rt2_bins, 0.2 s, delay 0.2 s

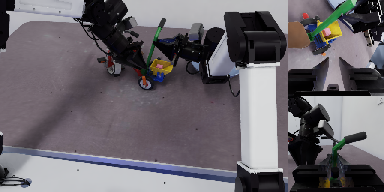R 446 -42 158, 15 98 12, 99 -15 0, 10. L 371 -4 112, 8 -63 -77, -50 -70 52, 24. Camera -250 -122 550, 74 13 -66, 17 -99 -1

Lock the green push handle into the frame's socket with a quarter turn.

0 129 128 128 128 128 128 255 128 128 128 128 128 128 185
